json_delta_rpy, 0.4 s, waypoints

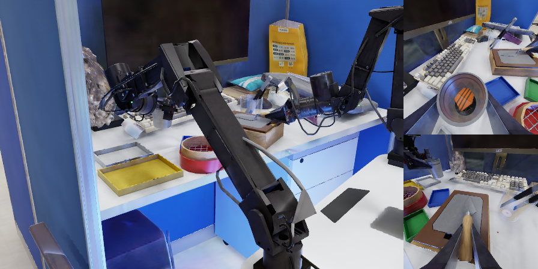R 374 -214 76, 88 36 -31, 38 -92 1, 17. L 567 54 121, 29 -89 -36, -96 -28 -6, 66. Camera -255 759 450, 64 -68 -36, -73 -69 0

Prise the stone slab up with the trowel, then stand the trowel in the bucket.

{"right": {"position": {"x": 0.5, "y": 0.3, "z": 0.2}, "rotation": {"roll": -0.1, "pitch": 0.0, "yaw": 0.0}, "grip": 0.00}, "left": {"position": {"x": -0.9, "y": -2.1, "z": 14.1}, "rotation": {"roll": -0.8, "pitch": -1.7, "yaw": -1.0}, "grip": 0.29}}
